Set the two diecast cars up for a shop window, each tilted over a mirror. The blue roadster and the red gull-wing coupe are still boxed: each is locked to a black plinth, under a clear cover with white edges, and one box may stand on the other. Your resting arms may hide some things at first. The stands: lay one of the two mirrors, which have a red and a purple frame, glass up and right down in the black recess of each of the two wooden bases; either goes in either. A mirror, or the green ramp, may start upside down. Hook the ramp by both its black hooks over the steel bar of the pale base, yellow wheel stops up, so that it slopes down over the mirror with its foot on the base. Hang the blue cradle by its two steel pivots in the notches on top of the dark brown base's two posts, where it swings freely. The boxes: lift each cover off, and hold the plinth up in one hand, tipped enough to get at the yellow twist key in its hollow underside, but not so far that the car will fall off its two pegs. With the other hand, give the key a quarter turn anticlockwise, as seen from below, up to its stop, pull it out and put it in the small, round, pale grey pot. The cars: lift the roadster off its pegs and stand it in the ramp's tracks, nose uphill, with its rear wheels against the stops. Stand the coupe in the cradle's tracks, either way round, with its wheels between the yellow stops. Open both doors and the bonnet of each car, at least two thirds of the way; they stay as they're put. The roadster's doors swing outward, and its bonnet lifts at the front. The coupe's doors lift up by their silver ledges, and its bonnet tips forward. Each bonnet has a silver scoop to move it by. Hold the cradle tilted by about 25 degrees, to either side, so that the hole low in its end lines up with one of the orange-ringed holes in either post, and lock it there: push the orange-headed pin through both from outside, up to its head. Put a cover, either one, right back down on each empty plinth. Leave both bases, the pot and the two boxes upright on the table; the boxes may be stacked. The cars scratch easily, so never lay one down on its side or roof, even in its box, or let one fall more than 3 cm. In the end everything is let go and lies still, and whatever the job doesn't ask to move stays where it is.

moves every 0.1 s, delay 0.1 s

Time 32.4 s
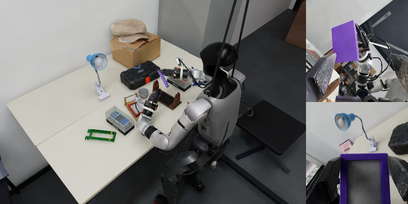C545 R508690498401505515514569571065e594712484 L505696469539450577528427438080e513707396

R501512508505503478490 L498499497
R502515508505504478490 L498499498
R502518508505504477490
R502521508505504477490
R501522510505504478490
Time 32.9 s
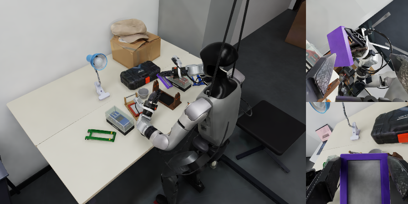C545 R509696500408535520537555575065e588707491 L505695469539449577528427438080e513707396

R502525510505504478490
R502527511505504478490e482492503
R502529510505504478490e482494500
R502531511506504478490
R502535513507504478490
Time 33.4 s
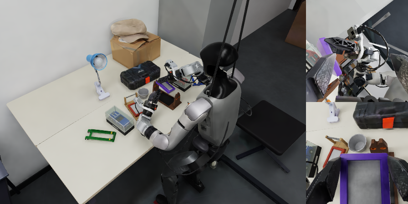C545 R509708501425561526554534577065e582703493 L504695469539449577528427438080e513707396

R502538511506504478490
R501537511506504480490
R501531512506504484490
R501525512505504487490
R500517510504503491490
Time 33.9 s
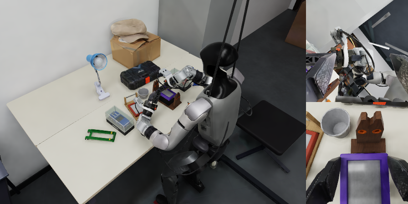C545 R510725502447578532563511577065e577702492 L504695469539449577528427438080e513707396

R499512509503502495490
R499509509503502497490
R498506509503502498490e496502495
R499505508502502498490e496503494
R500505509502502499490
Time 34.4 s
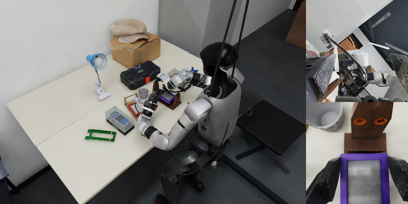C545 R510731503453581535564504577065e575702491 L504695469539449577528427438080e513707396

R503508510502503498490
R503509508501503498490
R503509506501503498490
R502506505500502498490
R503504506
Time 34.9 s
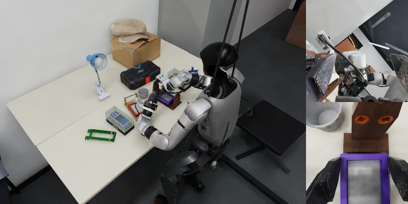C545 R509734503454581536564502577065e574703489 L504695469539449577528427438080e513707396

R503502506
R501500505
R502500506
R502500506
R501499505
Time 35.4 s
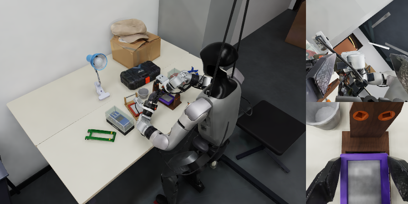C545 R510735504455582536564502576065e574703489 L504695469539449577528427438080e513707396

R501499504
R500499503
hold
hold
hold
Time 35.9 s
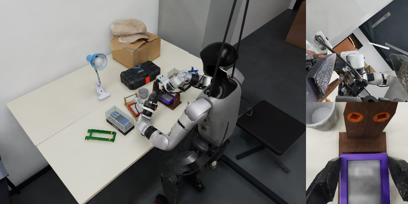C545 R510735505456582536565502576065e574703489 L504695469539449577528427438080e513707396

hold
R499501500
R499503500
R499505500
R500507499500501500490
R500506499
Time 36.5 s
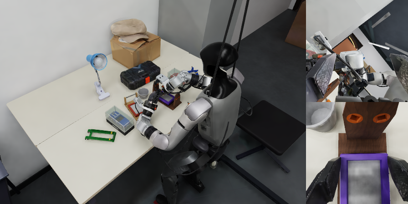C545 R510736505456582537566501575065e574703489 L504695469539449577528427438080e513707396

R501505498
R501505497
R501504497
R501504497
R501504497
R502503498
R501503498
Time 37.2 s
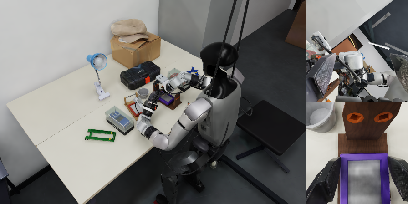C545 R510736505456582537566501575065e574703489 L504695469539449577528427438080e513707396

R501502499
hold
hold
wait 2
R500500500500500500514
R500499500500500500514
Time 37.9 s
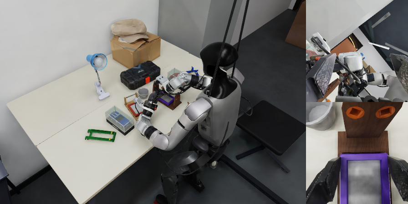C545 R510737505456582537566501575066e574703489 L504695469539449577528427438080e513707396

R500499500500500500511
hold
hold
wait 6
R500491501503500503500 L490503496494495502500
R500482501507500506500 L480506491488489504500
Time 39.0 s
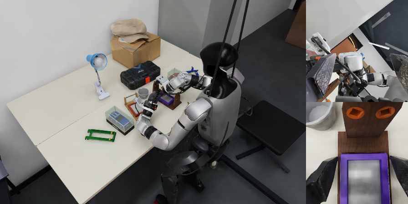C545 R510737505456582537566501575078e574703489 L504696468538450578529426439080e513707395

R500477501508500509500 L474506489485486505500
R500476501509501510500 L473503489486486505500
R500484501506501506500 L472502489485486504500
R500493500503500503500 L471501489485486504500
L471499489485486505500
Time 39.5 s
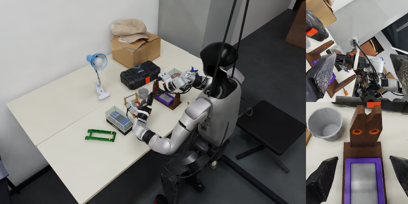C545 R509728505447572544566502575078e577705489 L492700463523474594544417466080e513702387

L471499489485485505500
R501502500 L471499488485485505500e502494492
R501502500 L470498488486485505500e501497495
L470498487485485505500
L470501486484485505500
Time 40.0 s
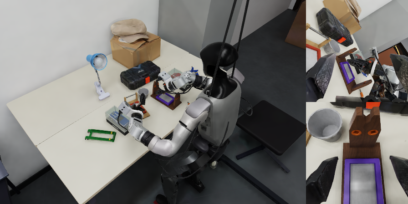C545 R510728505447572545566501575078e577705489 L480701459502499600554416498080e512698382

L470499486485486505500
L470499486485485505500
L469500486484485505500e496499504
L469501486484485504500e495502507
L469503485484485505500
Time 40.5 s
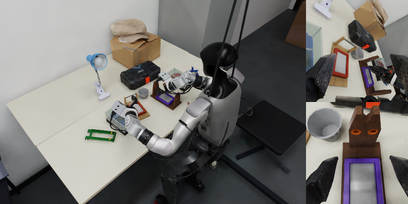C545 R510728505447572545566501575078e577705489 L467702453481522596557423529080e511694380

L468507481482484505500
L467506482483484505500
L467505483483484505500e492499511
L468509484483484505500e492502514
L468512482482483505500
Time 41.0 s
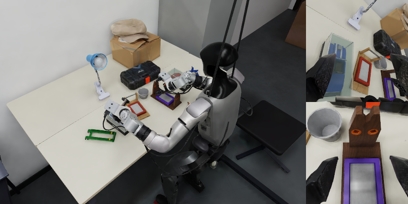C545 R510728505447572545566501575078e577705489 L454704448459543581552439559080e507692384

L467515480482483505500
L468516481482484505500
L467517481482483505500
L467518480482483505500
L467521481482483505500
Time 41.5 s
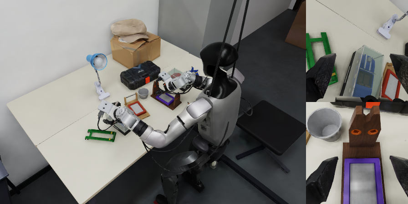C545 R510728505447572545566501575078e577705489 L441710441440557556540460583080e504692389

L468526480481484505500
Re498503495 L470527481482485505500
Re498503495 L473524482484486505500
L478519485487488505500
L482516487489491504500
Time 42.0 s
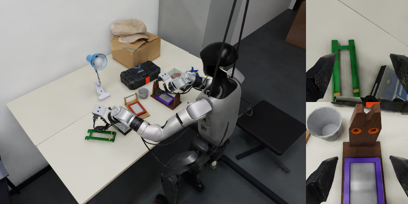C545 R510728505447572545566501575078e577706488 L429721435427563528522482596080e501692397

L485512489491493503500
L487509492492495503500
L490507494493496503500
L492506495494497503500
L492504496495497503500
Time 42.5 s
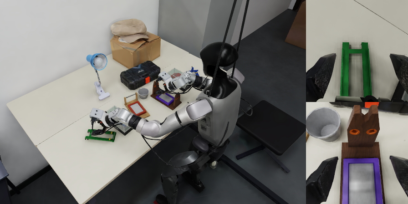C545 R510728505448572546566501575078e577706488 L424727431424563515514493599080e500692402

L492503496496497503500
L492503496495497503500
L493502497496498503500
L495500499497499502500
L496497500497500502500
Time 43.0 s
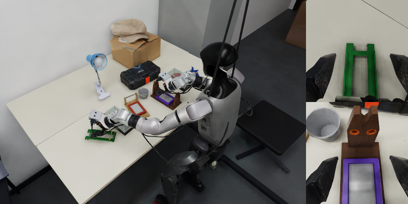C545 R510728505448572546566501575078e577706488 L422730430423563509509497600080e499692405

L498496501
L498496501
L498496502
L498496502
L498497501
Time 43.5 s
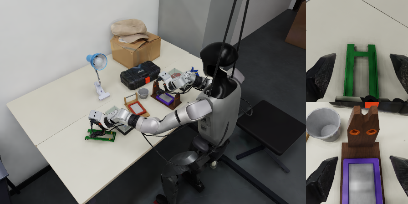C545 R510728505448572546566501575078e577706488 L421730430422563508509498600080e499692406

L499498501
hold
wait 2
L500508500
L500514500
L499517499
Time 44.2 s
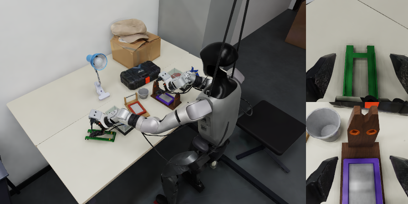C545 R510728505448572546566501575078e577706488 L421730430422562508510499599080e499692407

L499515497
L499510497
L499508497
L500508498
L500509498
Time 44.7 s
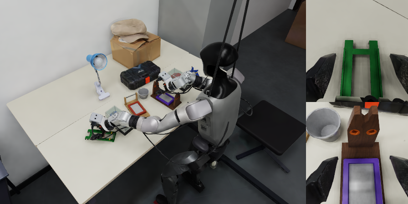C545 R510728505448572546566501575078e577706488 L421735430422562508510499600080e499693409

L500509499
L500510498
L500508498
L500504497
L500502498
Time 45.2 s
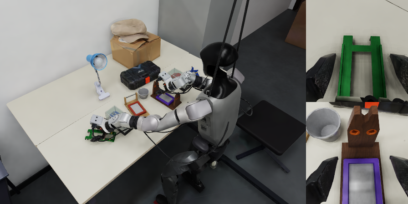C545 R510728505448572546566501575078e577706488 L421739430422562508509499600080e500693411

hold
hold
hold
hold
hold
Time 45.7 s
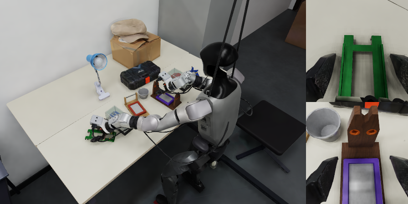C545 R510728505448572546566501575078e577706488 L421739430422562508509499600080e500693411

L500500500500500500460
L500500500500500500460
L500500500500500500460
L500500500500500500460
L500500500500500500460
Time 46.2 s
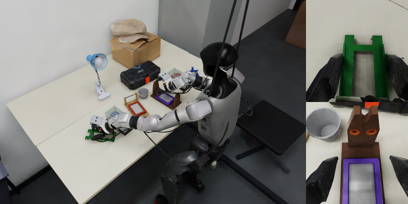C545 R510728505448572546566501575078e577706488 L421739430422562508509499600059e499693411

L500500500500500500460
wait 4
L500484500
L501467499
L501466502
L501473504
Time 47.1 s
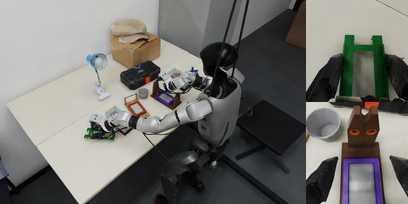C545 R510728505448572546566501575078e577706488 L421733429422562507509501600059e499692407

L503464504503505501490
L505445504503510504490
L510434512503513508490
L516436523503513510490
L523442533503512513490
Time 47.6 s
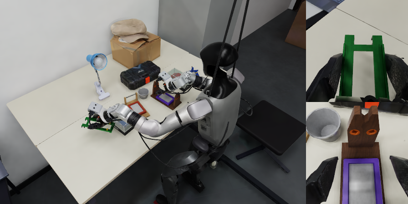C545 R510728505448572546566501575078e577706488 L422713431419557516520501598059e499688400

L527445536503510516490
L527458536503508515490
L526470534503507513490
L523477530503506512490
L515483519502504509490
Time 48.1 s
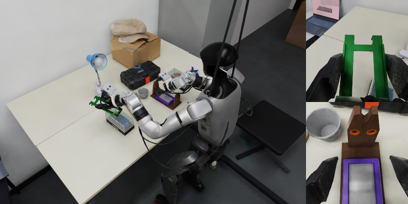C545 R510728505448572546566501575078e577706488 L433696447413539530535505594059e500690399

L516488519502504508490
L519492522501504508490
L524493529502506509490
L516494519501504507490
L516498518502505506490
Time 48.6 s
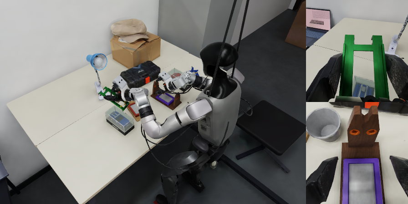C545 R510728505447572546566501575078e577706488 L443693459413529539543508590059e501694402

L519503521502507505490
L525506527502509505490
L518503519502506504490
L517508517502507502490
L518515517501509501490
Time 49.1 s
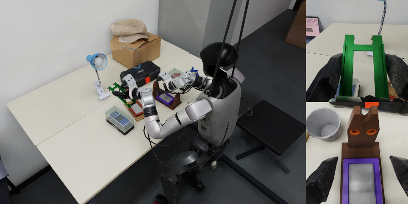C545 R510728505447572546566501575078e577706488 L452696469416524549552510584059e503698404

L523519521501512500490
L516511514502509501490
L515514512502510499490
L516520513501512497490
L518523514501512496490
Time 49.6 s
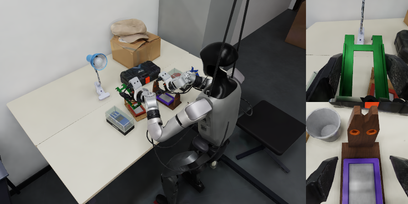C545 R510728505447572546566501575078e577706488 L460705477426525563566510574059e505701403

L516525511500512495490e508509496
L513525508500512494490
L510522506500511494490
L506513503501507496490
L503511502501505498490
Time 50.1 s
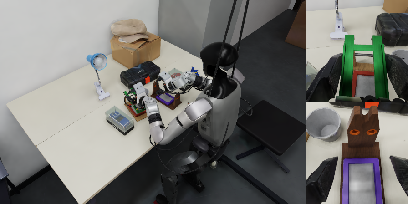C545 R510728505447572546566501575078e577706488 L468717482443533575580504560059e508704401

L501510502501503498490
L499510502501502499490
L500508501501502498490
L499507501
L499506500501501499490
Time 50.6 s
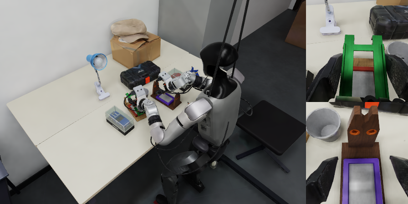C545 R510728505447572546566501575078e577706488 L470722483449535579584501554059e509705401

L499506500501501499490
L499505500501501499490
L498503500
L498501500
L498499499
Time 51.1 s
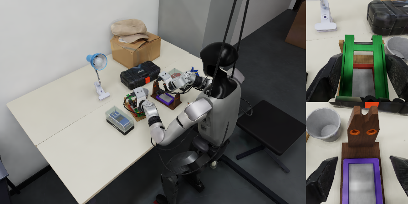C545 R510728505447572546566501575078e577706488 L471725484451536580586501552059e509705401

L498497499
L498497499
L498497499
L497497499
L498497499
L499498500
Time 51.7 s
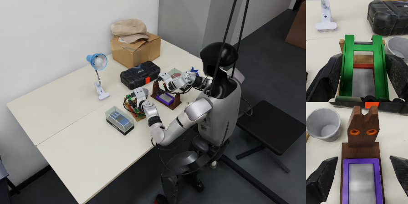C545 R510728505447572546566501575078e577706488 L470725484451535580585500552059e509705401

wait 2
L500501501
L499504502
L498506502
L497508502
L498507503
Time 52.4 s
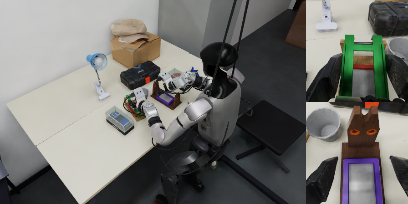C545 R510728505447572546566501575078e577706488 L470726484450534580585499553059e510706402

L498507503
L499506502
L500504502
L501501502
L501501501
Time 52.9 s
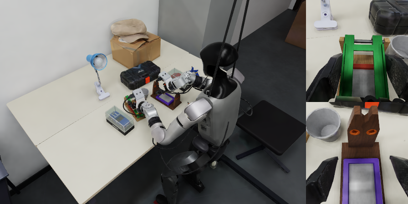C545 R510728505447572546566501575078e577706488 L469728485450534580585500553059e510707403

hold
hold
hold
hold
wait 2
L499500500500500500514
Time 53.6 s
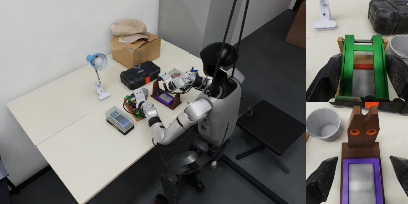C545 R510728505447572546566501575078e577706488 L470728485451535580585500553059e510706403

L499500500500500500514
L499500500500500500511
hold
hold
hold
